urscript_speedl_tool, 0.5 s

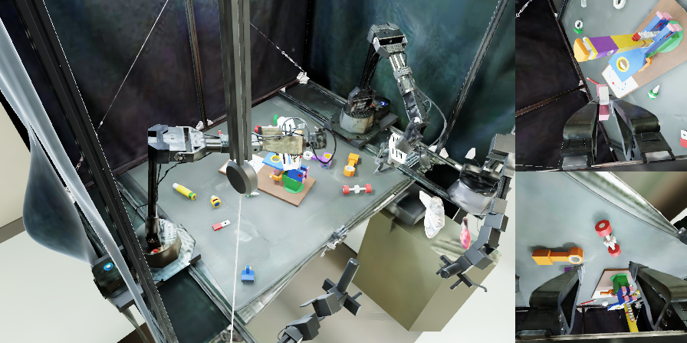R 410 903 922, -38 93 1, -31 -12 -94, 60. L 66 773 899, -10 64 76, 13 77 -62, 11. Camera 1017, 0 71 71, 100 0 0

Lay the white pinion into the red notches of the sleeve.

speedl(in_tool([0.056, -0.004, 0.028, -0.09, -0.15, -0.56]), a=5) # right
rq_move(0) # right
speedl(in_tool([0.000, 0.000, 0.000, 0.00, 0.00, 0.00]), a=5) # left
rq_move(255) # left
